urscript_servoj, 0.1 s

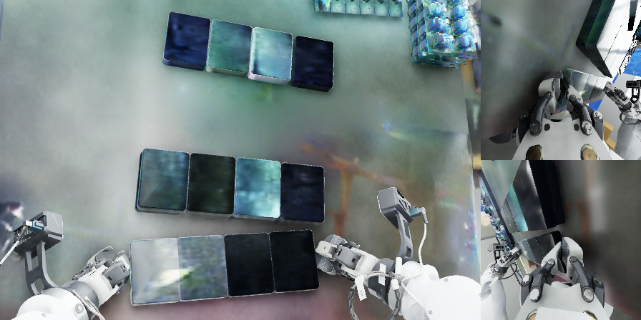R joints -121 -88 91 -127 -46 14 57, 255 -122 20, 49 48 -73, -27 -71 -65, 0. L joints 124 -84 -98 -123 35 8 -55, 246 191 18, 50 -47 -73, 31 -69 65, 0. Camera 151 201 860, 28 -22 -93, -6 -97 21
servoj([-2.1184, -1.5443, 1.5889, -2.2109, -0.8050, 0.2483, 1.0034]) # right
rq_move(255) # right
servoj([2.1558, -1.4738, -1.7115, -2.1402, 0.6054, 0.1335, -0.9663]) # left
rq_move(255) # left

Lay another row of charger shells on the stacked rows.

servoj([-2.1258, -1.5428, 1.5773, -2.2860, -0.8007, 0.2905, 1.0611]) # right
servoj([2.1726, -1.4716, -1.7176, -2.2209, 0.5877, 0.1712, -1.0171]) # left
